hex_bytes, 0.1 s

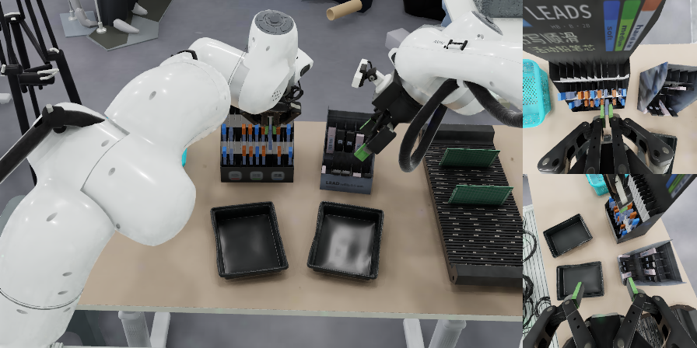R 206 784 944, -52 85 8, 26 7 96, 82. L 20 822 1051, 0 94 34, 100 0 0, 6. Camera 968, 0 68 74, 100 0 0

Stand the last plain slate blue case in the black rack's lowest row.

80080080080080080000B7DF80485F800800800FFF
